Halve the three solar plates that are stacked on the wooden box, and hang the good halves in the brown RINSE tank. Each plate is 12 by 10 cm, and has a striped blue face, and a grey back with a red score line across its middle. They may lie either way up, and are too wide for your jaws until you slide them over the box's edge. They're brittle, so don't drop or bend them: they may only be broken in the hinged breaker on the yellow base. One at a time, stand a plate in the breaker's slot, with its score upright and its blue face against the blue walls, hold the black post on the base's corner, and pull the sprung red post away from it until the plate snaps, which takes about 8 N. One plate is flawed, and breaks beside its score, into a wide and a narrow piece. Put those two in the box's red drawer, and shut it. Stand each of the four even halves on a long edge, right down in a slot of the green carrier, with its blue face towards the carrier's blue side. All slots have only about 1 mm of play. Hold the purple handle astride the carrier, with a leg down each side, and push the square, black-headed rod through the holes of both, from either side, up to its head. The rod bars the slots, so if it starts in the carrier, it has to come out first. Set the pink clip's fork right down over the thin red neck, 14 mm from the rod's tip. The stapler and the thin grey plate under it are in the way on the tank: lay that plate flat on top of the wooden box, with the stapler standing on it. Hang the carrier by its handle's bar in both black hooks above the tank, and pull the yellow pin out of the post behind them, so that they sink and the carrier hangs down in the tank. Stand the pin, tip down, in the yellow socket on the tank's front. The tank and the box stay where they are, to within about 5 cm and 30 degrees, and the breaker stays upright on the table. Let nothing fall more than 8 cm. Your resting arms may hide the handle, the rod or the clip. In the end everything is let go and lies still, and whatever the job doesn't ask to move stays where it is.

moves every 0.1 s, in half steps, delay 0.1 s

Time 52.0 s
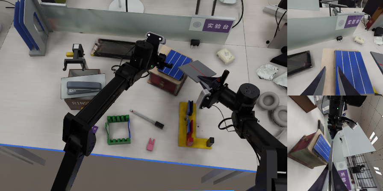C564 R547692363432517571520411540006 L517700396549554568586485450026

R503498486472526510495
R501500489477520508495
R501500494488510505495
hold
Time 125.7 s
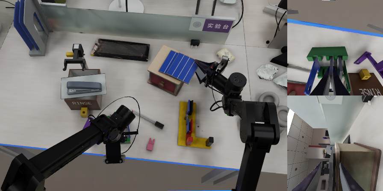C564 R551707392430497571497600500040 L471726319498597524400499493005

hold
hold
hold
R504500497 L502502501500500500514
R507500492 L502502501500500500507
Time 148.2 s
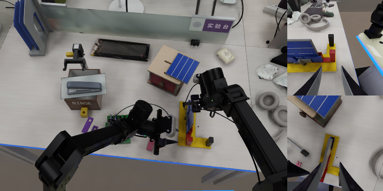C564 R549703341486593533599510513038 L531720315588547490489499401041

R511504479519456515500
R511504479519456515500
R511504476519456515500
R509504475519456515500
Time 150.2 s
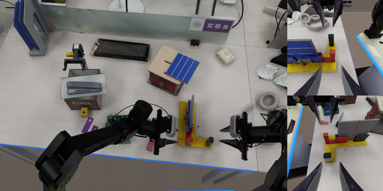C564 R568715313420560511519507598038 L531720315588547490489499401041

R499506493506492510500
R499504493504494509500
R498504492502494508500
R498506492502494508500
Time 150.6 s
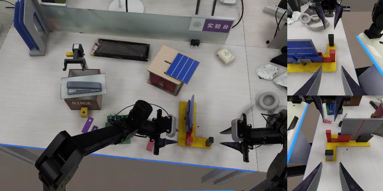C564 R569717312418557509513504599038 L531720315588547490489499401041

R499508493502494508500
R499504493501496507500
R497498494499498506500
R496494495497500505500
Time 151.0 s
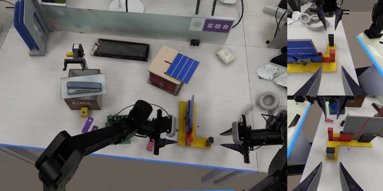C564 R569720311417556507509501600038 L531720315588547490489499401041

R495494497497500505500
R495492497497502505500
R495492497497502505500
R495492497497502505500
R495492497497502505500
R495492497497502505500
R496494498
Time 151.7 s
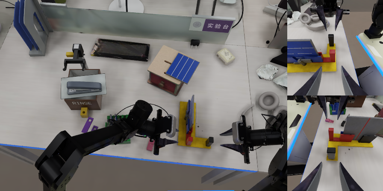C564 R569720311417555506508502600038 L531720315588547490489499401042

R497496501
R499496502
hold
hold
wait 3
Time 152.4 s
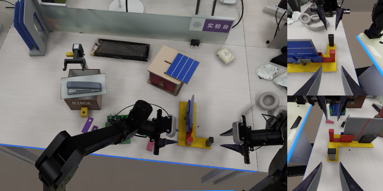C564 R569719311416554506509503600038 L531720315588547490489499401042

hold
hold
hold
R478516502 L522510498
R461528504 L539520496
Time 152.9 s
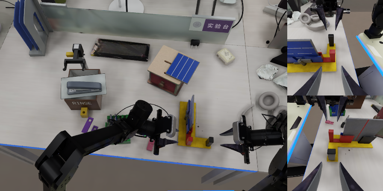C564 R569719311416554506509502600038 L531720315588547490489499401042

R468524505503502499500 L536514497
R475518509 L530508503
R475516509 L531504506504496497500
R473518508 L530508507
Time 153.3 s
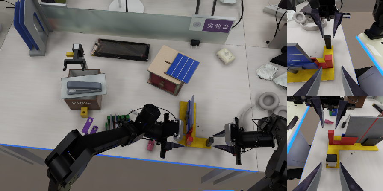C564 R563723311416553507510502599038 L537723312587547487486498401042

R482512508 L521504507
R492506507 L520502504
R498500504 L517502507
L517502507
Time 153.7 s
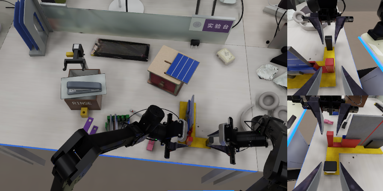C564 R559725312416554507510502600038 L541726313587547488488499401042

L518502505
L518502505
L518502505
L512498507
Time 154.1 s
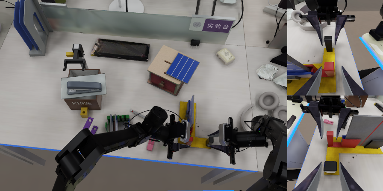C564 R559725312416554507510502600038 L544727312587547488488499401042

R499500502500500500462 L508496507
R499500502500500500462 L505496507
R499500502500500500477 L505496507
R499500502500500500479 L503496506
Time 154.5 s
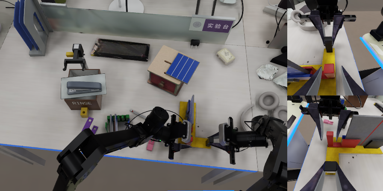C564 R559725312416554507510502599022 L545728312587547489488499401042

R499500502500500500479 L503494506
R499500502500500500479 L503494506
L503494506503498499460
L503494506503498499460
L503496506503498499473
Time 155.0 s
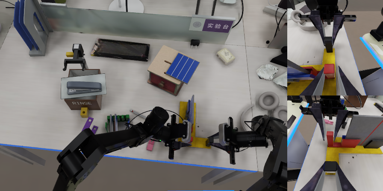C564 R559725312416554507510502599022 L545728313587547489488499401023

L502496501501500498483
L502496501501500498483
L502494501501500498483
L502494501
L502496501
L503496499
L502496501
L503494499
L503496499
L503496499
L503496499
L503496499
L503496499
L503496499
L503496499
L503496499
L503496499
L502496501
L502496501
L502496501
L493498501501506498490
L486498501501512498490
L477500501501518498490
L474502497500522500490
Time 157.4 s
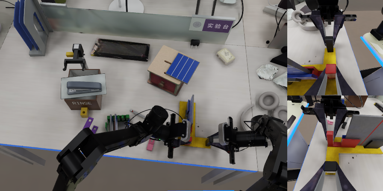C564 R559725312416554507510502600022 L544727313587547488486500401018

L472502496500522500490
L471504495500522500490
L467508498500518500490
L466510500500512500490
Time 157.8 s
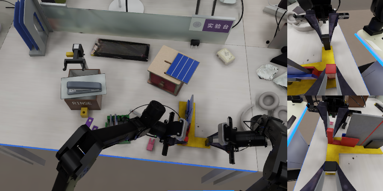C564 R559725312416553507509502600022 L540727313586547478475500403018

R504500500 L474510502500506500490
R505500503 L475510505
R505502503 L474512506
R505502503 L484508505
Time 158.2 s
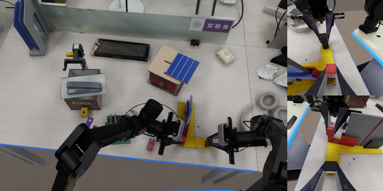C564 R558725312416553506508502600022 L538727312586545474471501404018

R505502503 L491506504499498506490
R505502503 L495504504499496506490
R505502503 L500502504499496506490
R505502503 L503500504498496504490
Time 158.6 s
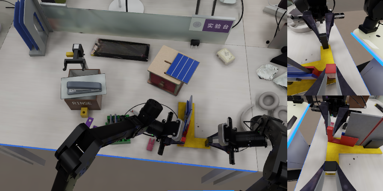C564 R558725312415553507509502600022 L538727312585545474471501404018

R504502502
hold
L496500503
L496500503
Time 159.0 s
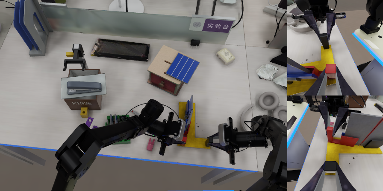C564 R559725312416553507510502600022 L539727313585546476472501404018

L495500502
L496500500
L495500502
L495500502
L496500500
L496500500
L495500502
L495500502
L496500500
L504500500499494502490
L514498499499488502490
L520498502499482502490
L519498503499480502490
L521496503499482502490
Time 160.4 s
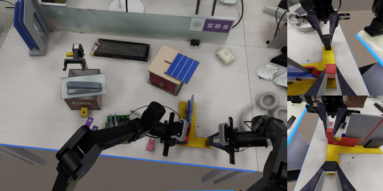C564 R559725312416553508510502599022 L541727313587546481478500402018

L522496501499482502490
R498500499501498498519 L513496500499488502519
R496500498503498499519 L505496498500494500519
R495500497502498501515 L501498498500498500515
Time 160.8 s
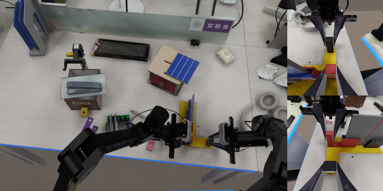C564 R560726313416554508511501599031 L545727313588547489488500401027

R491496491 L497498505
R491494488495496504500 L496498507
R491494488495496504500 L497498505
R491496488495498504500 L497498505
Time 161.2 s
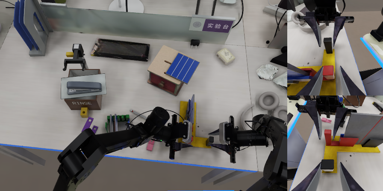C564 R560726314417555509511500599040 L545727312588546489487500401035

R491498488 L496498507
R491498488 L497498505
R491496488 L471486507500494500500
R491496488 L445476509500492500500
R515480485 L447476505501480498500
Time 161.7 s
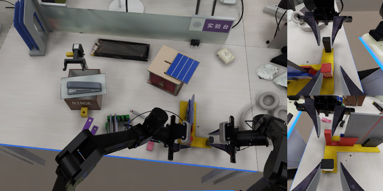C564 R560726314417555509511500599040 L543726312588547490489500401035

R539464483 L461482497502472496500
R537464479495496504500 L480492496504472497500
R522466480489506503500 L485488499505468496494
R516464484481518501500 L478488502504460493494
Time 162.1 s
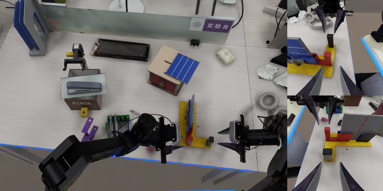C564 R568721313418556511513501599040 L535723311589545504503501400034

R515462490477528501500 L484486505504454493495
R509464491472532501500 L490482510505452491500
R507468492471536503500 L496482516505452491500
R507470495473538504500 L499484518504450493500
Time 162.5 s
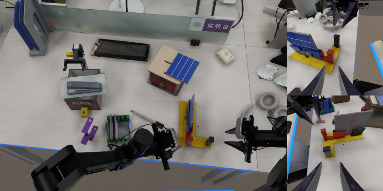C564 R573715313422559519531511594040 L533721310587542527528504404029

R507486513475538505500 L501484519504450493500
R505500528476538507500 L501484519504450493500
R504512543479538509500 L497486521504450493500
R501514553482538513500 L497488521504450493500
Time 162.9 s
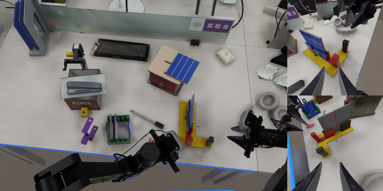C564 R577713318428563530555523580040 L534718312577537552554506416029

R497510560484540516500 L497490519502452492495
R496508562487540520500 L495490518504452493495
R492502561488538523500 L495492518504450493500
R489498562488536526500 L495494518503450495500
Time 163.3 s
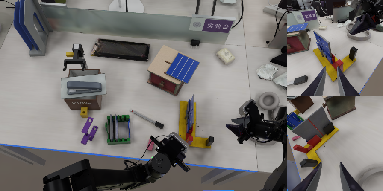C564 R579716328434563541570532564040 L535716313564533570572505431025

R485490560490534531500 L498496520503450495500
R485486558492534532500 L502496522503450495500
R481482556493530535500 L511496526502450496500
R478478554493528537500 L517494527502450496500
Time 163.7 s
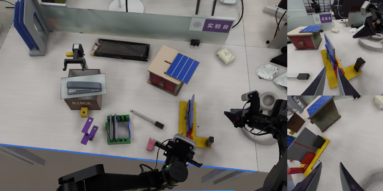C564 R579715342437555555578548540040 L538713316541527587590502457025

R473474549492526539500 L522496530504450497500
R472470546494522540500 L522498530503450499500
R470466543493518542500 L507502520502468501500
R468464537495516543500 L488506509502484505500
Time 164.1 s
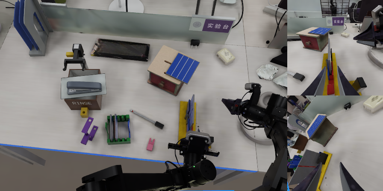C564 R577711351438546564573564525040 L545711321519524595598498481025

R462462532495514543500 L486506504503492504500
R461460529494510545500 L489504503503494504500
R461464534494508545500 L489504503503494504500
R461472538492506544500 L489504503501494503500
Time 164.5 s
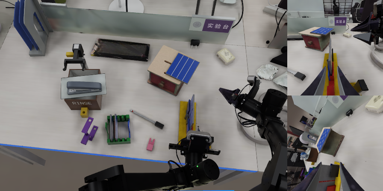C564 R573704359436530571553584513040 L545711322514524596599499485025

R463488551492504544500 L489504503501494503500
R464500562492502544500 L489504503503494504500
R474498543496500528500 L491502504503494504500
R471500541499500527500 L491502504503494504500
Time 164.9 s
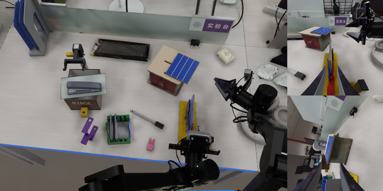C564 R569704368433517572531595506040 L545711322514525596599499486025

R463506551498498533500 L491504504503494504500
R458518552494498540500 L491502504503494504500
R452514547494496540500 L491502504503494504500
R455502541499498527500 L492500502503494504500
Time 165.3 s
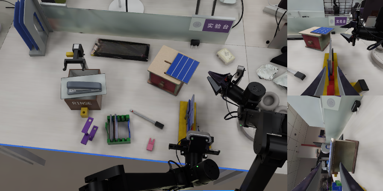C564 R563708379431504572507600501040 L545711322514524596599499486025

R459496534501498514500 L491500504503494504500
R468492526502498505500 L492502502503494504500
R471498520 L490502501503494504500
R473500517 L490502501501496503500
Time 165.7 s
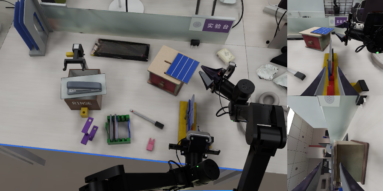C564 R557708385429498571497600500040 L545711322514524596599499486025

R476502514 L491502504501496503500
R482504508 L492502502500496504500
R483504507 L492500502501496503500
R482502508 L492500502
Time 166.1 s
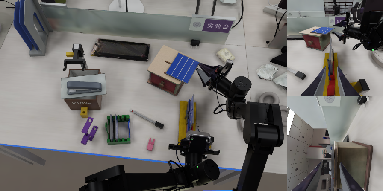C564 R555708388430498571496600500040 L544712322514525596599499486025

R479502509 L494498503
R479502509 L494498503
R482502508 L494498503
R485502503 L492498502
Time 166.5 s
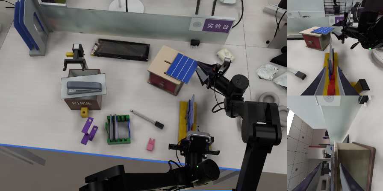C564 R553708390430498571496600500040 L544712322514525596599500486025

R489502499 L492498502
R489502499 L494498503
R489502499 L494498503
R490502497 L492500502
R490502497 L494498503
R490502497 L494498503
R490502497 L494498503
R489502499 L494498503
R492502498 L494498503
R496502498 L495500502
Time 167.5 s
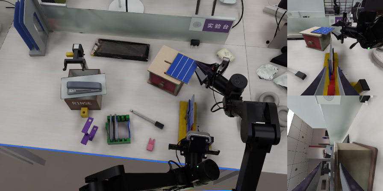C564 R552708391430498571497600500040 L544712322513524596599500487025

L496500500
hold
R496502498
hold
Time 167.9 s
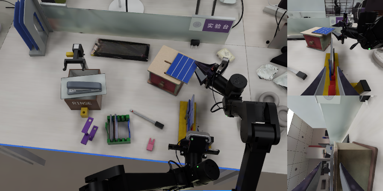C564 R552708390430498571497600500040 L544711322512524596599500487025

hold
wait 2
L500504521
L503508540
L509510550
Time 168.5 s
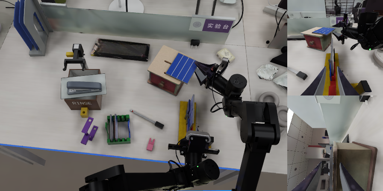C564 R552708390430498571497600500040 L544711323512524596599500488025

L510512549
L511508526
L510504507
L511502497500504500476
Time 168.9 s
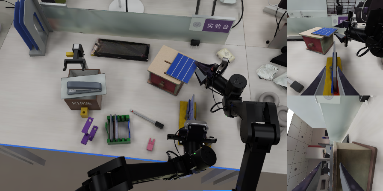C564 R552708390430498571497600500040 L543713332510524597599500490025

L509502496500504500476
L508502498500504500489
L503504499
L502502501
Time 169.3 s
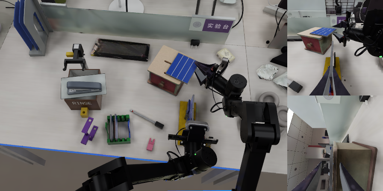C564 R552708390430498571497600500040 L544713332511524596599499488005

L502502501
L503474499
L503444499
L498422499499502502496
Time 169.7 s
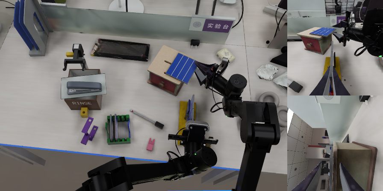C564 R552708390430498571497600500040 L544712331512525596599500488005

L496412498501502503496
L481442494502512513496
L465470490501522523496
L459484487502530530496
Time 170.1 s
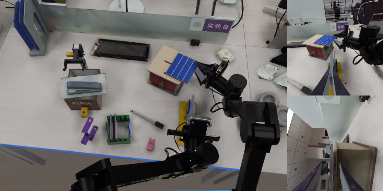C564 R552708390430498571497600500040 L541699330515525596599505484005

L458482489503534529496
L458480489503534529496
L461482488503534529496
L464484487504534530496
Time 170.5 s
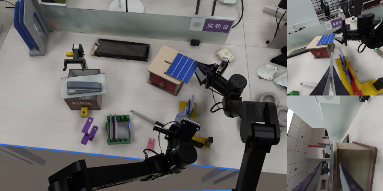C564 R552708390430498571497600500040 L531698328527530591591524465005

L466488488504536530496
L467486489503536531496
L468488487503536531496
L469492486502536533496
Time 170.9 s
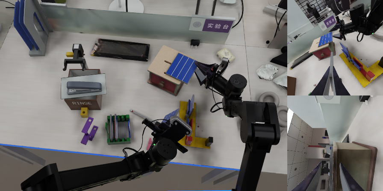C564 R552708390430498571497600500040 L523695326539536585576540448005

L471496486502536533496
L473496487502536533496
L474496488502536533496
L474498488502536533496
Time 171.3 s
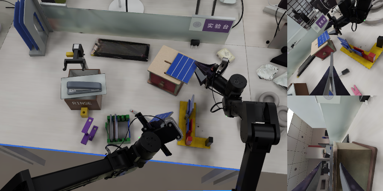C564 R552708390430498571497600500040 L516694324547544576554554435005

L475498487502536533496
L475498487502536533496
L477496488501536532496
L477492488502536530496
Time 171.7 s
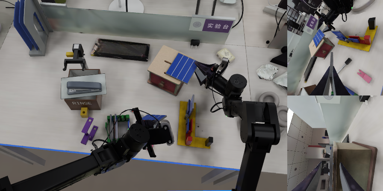C564 R552708390430498571497600500040 L509694323551555567528563427005

L477492488502538530496
L475494487502538530496
L475494487503538531496
L475494487503538531496
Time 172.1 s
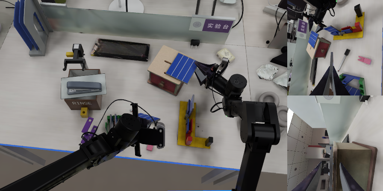C564 R552708390430498571497600500040 L503693321551565556500565424005

L475492487502538530496
L473494487502536530496
L474496486501536532496
L474498486499538531496
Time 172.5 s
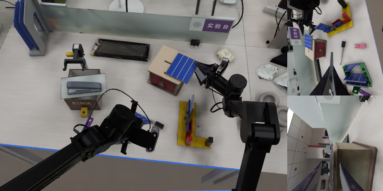C564 R552708390430498571497600500040 L497691320547574547472563428005

L474500486499538531496
L473500487499538531496
L474500486499538531496
L473504487499538531496
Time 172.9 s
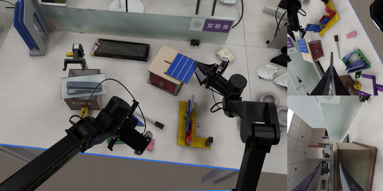C564 R552708390430498571497600500040 L491690319540583538445555437005

L474510488499536531496
L475518491499536531496
L474520493499536531496
L474528497499536531496
